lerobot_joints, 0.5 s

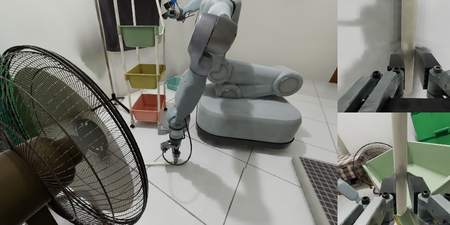R joints -38 -33 -3 125 117 2 -54, 348 -140 736, 34 93 -15, 88 -37 -30, 15. L joints 41 -15 61 -87 -110 15 -17, 142 468 14, 0 0 -100, 26 -97 0, 15. Camera 76 1033 657, 16 -85 -50, -98 -19 0
{"right_j1.pos": -38.3, "right_j2.pos": -32.7, "right_j3.pos": -2.7, "right_j4.pos": 125.4, "right_j5.pos": 116.9, "right_j6.pos": 1.6, "right_j7.pos": -54.4, "right_grip.pos": 15, "left_j1.pos": 41.5, "left_j2.pos": -14.7, "left_j3.pos": 61.5, "left_j4.pos": -87.2, "left_j5.pos": -109.7, "left_j6.pos": 14.5, "left_j7.pos": -17.4, "left_grip.pos": 15}

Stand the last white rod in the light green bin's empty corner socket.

{"right_j1.pos": -34.8, "right_j2.pos": -33.5, "right_j3.pos": -6.3, "right_j4.pos": 128.1, "right_j5.pos": 108.2, "right_j6.pos": 12.4, "right_j7.pos": -53.3, "right_grip.pos": 0, "left_j1.pos": 41.6, "left_j2.pos": -14.7, "left_j3.pos": 61.5, "left_j4.pos": -87.4, "left_j5.pos": -109.7, "left_j6.pos": 14.3, "left_j7.pos": -17.5, "left_grip.pos": 4}
